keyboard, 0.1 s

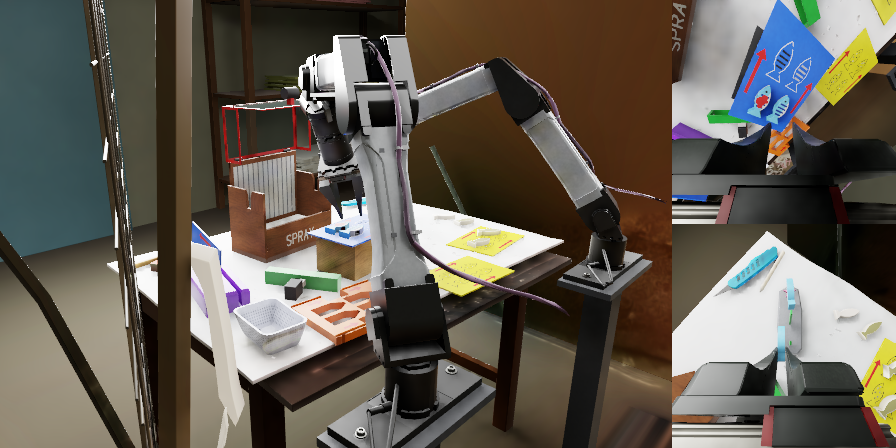R 118 344 1300, 10 59 80, 99 2 -14, 11. L 25 288 984, 26 93 27, 96 -23 -15, 33. Camera 427, 0 31 95, 100 1 0

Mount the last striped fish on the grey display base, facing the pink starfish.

R> r1 w1 x11 L> d1 f1 w2 i1 e3 j1 x1
